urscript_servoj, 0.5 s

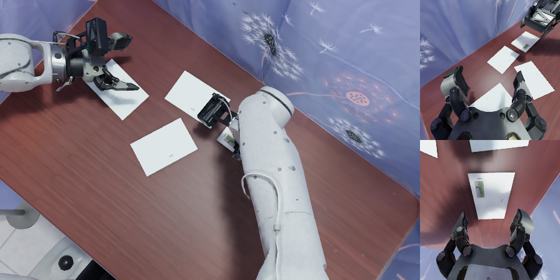R joints -4 -90 -22 -41 -18 -38 56, 517 -48 55, 5 1 -100, 100 -4 5, 100. L joints 46 -27 -19 -81 36 -20 17, 490 261 128, 66 -66 -37, -71 -70 -1, 100. Camera 311 -64 956, 16 10 -98, 58 -81 1
servoj([-0.0732, -1.5627, -0.3908, -0.7116, -0.3181, -0.6678, 0.9754]) # right
rq_move(43) # right
servoj([0.8031, -0.4766, -0.3234, -1.4220, 0.6276, -0.3522, 0.2899]) # left
rq_move(45) # left

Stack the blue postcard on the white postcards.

servoj([-0.0008, -1.1126, -0.3521, -1.3025, -0.3888, -0.4647, 0.7810]) # right
rq_move(44) # right
servoj([0.7084, -0.4205, -0.2948, -1.5364, 0.7729, -0.3326, 0.0053]) # left
rq_move(43) # left
